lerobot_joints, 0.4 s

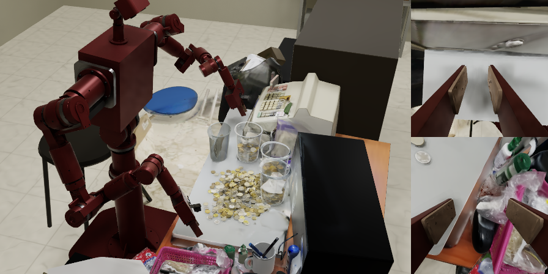R joints 120 -78 -93 -107 9 99 -30, 437 -339 65, 52 -4 -85, 48 -81 33, 64. L joints 63 45 -44 -119 -24 86 -57, 371 473 57, 42 9 -90, 10 -99 -5, 24. Camera 880 -1475 1280, -28 78 -56, 94 34 0
{"right_j1.pos": 120.3, "right_j2.pos": -78.4, "right_j3.pos": -93.3, "right_j4.pos": -106.8, "right_j5.pos": 9.1, "right_j6.pos": 98.8, "right_j7.pos": -29.9, "right_grip.pos": 86, "left_j1.pos": 62.7, "left_j2.pos": 45.3, "left_j3.pos": -44.3, "left_j4.pos": -118.7, "left_j5.pos": -23.6, "left_j6.pos": 86.2, "left_j7.pos": -57.0, "left_grip.pos": 32}

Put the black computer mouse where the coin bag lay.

{"right_j1.pos": 117.2, "right_j2.pos": -78.2, "right_j3.pos": -91.6, "right_j4.pos": -106.8, "right_j5.pos": 8.6, "right_j6.pos": 96.9, "right_j7.pos": -27.0, "right_grip.pos": 87, "left_j1.pos": 62.7, "left_j2.pos": 45.3, "left_j3.pos": -44.3, "left_j4.pos": -118.7, "left_j5.pos": -23.6, "left_j6.pos": 86.2, "left_j7.pos": -57.0, "left_grip.pos": 33}
